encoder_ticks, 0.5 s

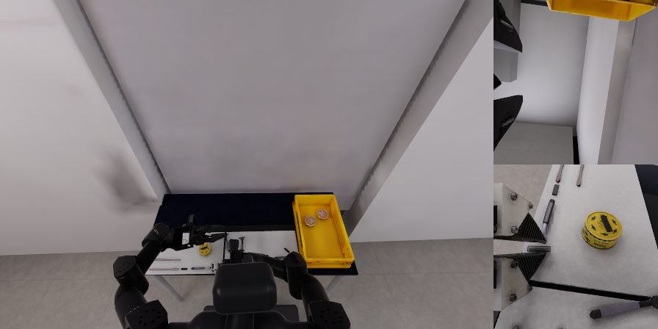R joints -48 -3 94 -53 -116 17 -16, 406 205 24, 19 58 -79, 18 -81 -55, 17. L joints -52 44 -68 -54 120 66 -51, 470 112 363, 18 -98 11, 9 12 99, 53. Camera -55 -47 1398, 69 4 -73, 2 -100 -4
1507,2016,3120,1451,732,2242,1867,17,1453,2544,1273,1431,3415,2803,1472,53

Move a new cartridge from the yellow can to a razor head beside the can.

1501,1929,3101,1300,721,2229,1796,20,1453,2544,1273,1431,3415,2803,1472,54
